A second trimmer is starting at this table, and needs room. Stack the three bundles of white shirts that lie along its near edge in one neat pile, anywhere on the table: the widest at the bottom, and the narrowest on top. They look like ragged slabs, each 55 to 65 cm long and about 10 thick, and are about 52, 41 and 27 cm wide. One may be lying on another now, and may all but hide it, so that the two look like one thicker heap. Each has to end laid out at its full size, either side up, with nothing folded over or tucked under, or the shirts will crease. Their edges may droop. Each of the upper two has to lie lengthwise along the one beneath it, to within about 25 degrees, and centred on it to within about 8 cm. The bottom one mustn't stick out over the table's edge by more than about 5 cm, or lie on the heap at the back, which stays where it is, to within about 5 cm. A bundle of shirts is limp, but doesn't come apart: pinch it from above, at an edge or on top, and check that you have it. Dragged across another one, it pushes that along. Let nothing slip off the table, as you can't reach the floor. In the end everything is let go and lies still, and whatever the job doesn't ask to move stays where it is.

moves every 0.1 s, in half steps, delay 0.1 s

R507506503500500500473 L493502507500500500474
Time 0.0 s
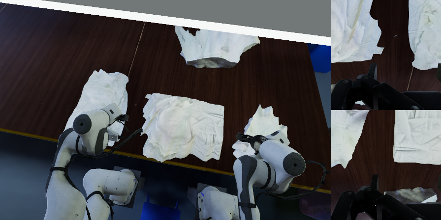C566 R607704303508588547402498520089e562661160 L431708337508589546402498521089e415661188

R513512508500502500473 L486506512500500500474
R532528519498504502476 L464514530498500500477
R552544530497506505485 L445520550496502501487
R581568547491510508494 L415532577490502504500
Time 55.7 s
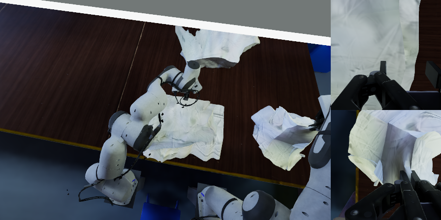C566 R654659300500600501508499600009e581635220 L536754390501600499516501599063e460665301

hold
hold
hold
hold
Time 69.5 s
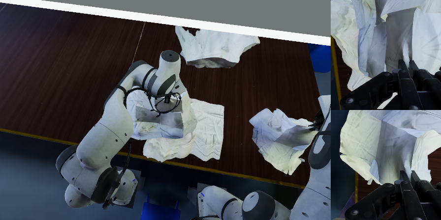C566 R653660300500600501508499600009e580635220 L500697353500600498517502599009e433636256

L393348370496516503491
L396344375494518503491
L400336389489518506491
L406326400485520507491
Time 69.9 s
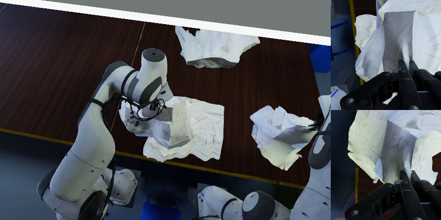C566 R653660300500600501508499600009e580635220 L482675333497600494526507596009e426635240

L414322411479518510491
L421324418478518512491
L433350414480514511491
L445376410482512513491
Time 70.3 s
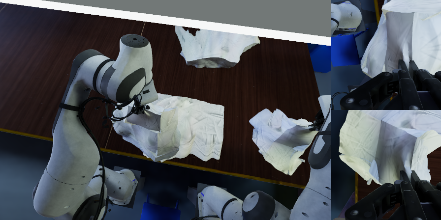C566 R653660300500600501508499600009e580635220 L471656319493599484534517593009e424635238

L459418401488510514491
L472450391492508513491
L488488401498506512491
L495516410502504512491
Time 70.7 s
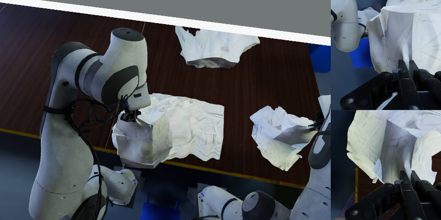C566 R653660300500600501508499600009e580635220 L466646305487596477538527588009e424635238

L509552444504500510491
L522578472505496507491
L546602519512494500491
L567616548515494495491
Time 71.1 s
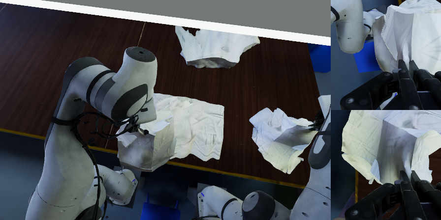C566 R653660300500600501508499600009e580635220 L469654299482596477540528587009e422636232

L587614573518494489491
L600602587522494486491
L606590600523494482491
L611580607525494482491
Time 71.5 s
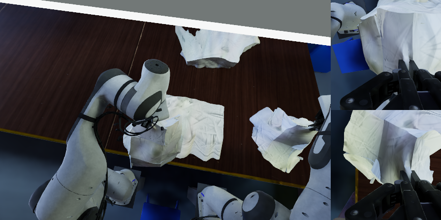C566 R653660300500600501508499600009e580635220 L483676314489598486542517589009e423636233

L614576613521494482491
L615576617520494485491
L615580617514494489491
L615584619511492492491
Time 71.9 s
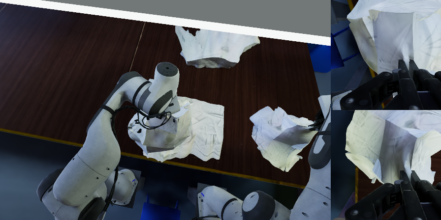C566 R653660300500600501508499600009e580635220 L497689330497600495542505591009e427635240

L617586620508488497491
L618584622506486499491
L622584626504484501491
L625584627504482501491
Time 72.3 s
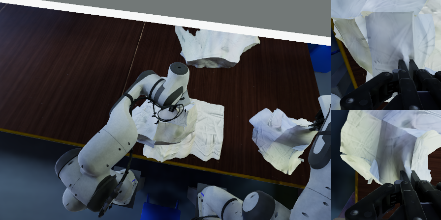C566 R653660300500600501508499600009e580635220 L515708349501600498538502592009e437637259

L628590623505480503491
L627596621505480503491
L626606613505480503491
L623614607504480501491
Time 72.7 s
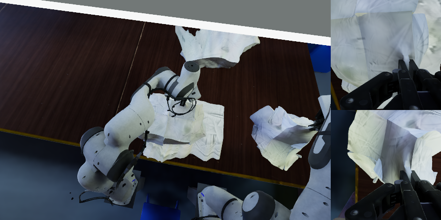C566 R653660300500600501508499600009e580635220 L528724362501600498532502595009e447643276

L613616593504482501491
L604614580504482499491
L590602564504484501491
L578588556504486501491
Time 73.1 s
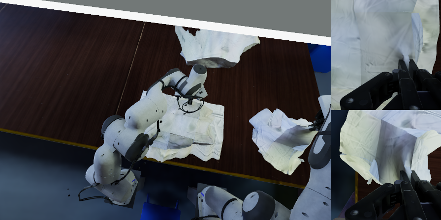C566 R653659300500600501508499600009e580635220 L541745373500600497526503597009e458656292

L569566547506488501491
L563550540506490499491
L552530534508492499491
L543514529508494499491
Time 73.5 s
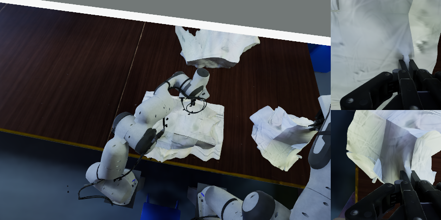C566 R653659300500600502508499600009e580635220 L549760378500600496523504597009e464666299

L535500525508494501491
L528490522508494501491
L523486518508494501491
L521484517508494501491
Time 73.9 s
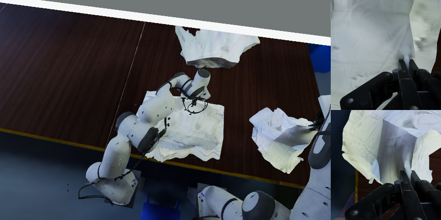C566 R653659300500600502508499600009e580635220 L551762379501600496523503597009e466669300

L519484515506494501491
L519486515506494501491
L516488512506494501491
L511494506
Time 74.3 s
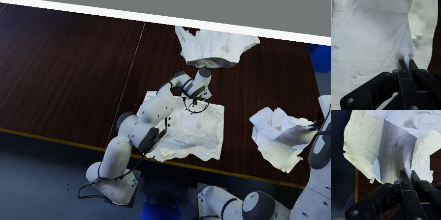C566 R653659300500600502508499600009e580635220 L552760381501600499521501598009e467670300

L504498501
hold
L494500499
L493498497
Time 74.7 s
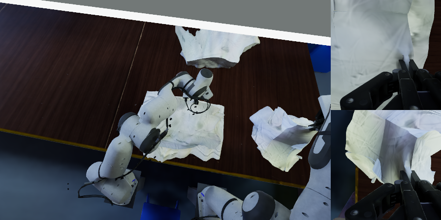C566 R653659300500600502508499600009e580635220 L554760381501600500520500598009e468670300

L493498497
L493498497
L493498497
L493498497
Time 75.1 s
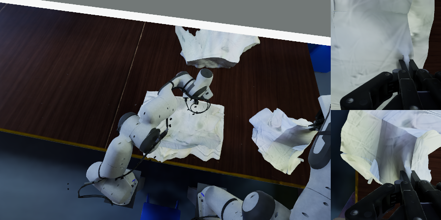C566 R653659300500600502508499600009e580635220 L554760382501600500520500598009e468671300

L493498497
L493498497
L493498497
L495498497
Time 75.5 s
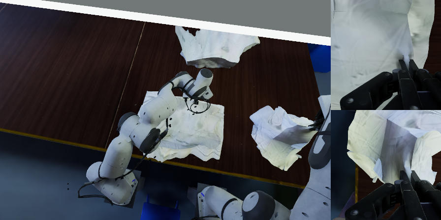C566 R653659300500600502508499600009e580635220 L553760382500600500520500598009e468671300

L495498497
L497498496
L497498496
L497498496
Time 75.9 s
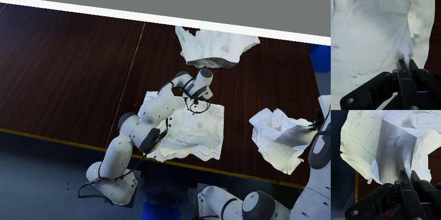C566 R653659300500600502508499600009e580635220 L553760382500600500520500598009e468671300

hold
hold
hold
hold
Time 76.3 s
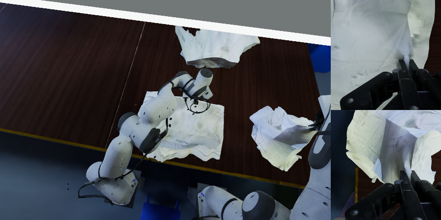C566 R653659300500600502508499600009e580635220 L553760382500600500520500598009e468670300

hold
hold
hold
hold
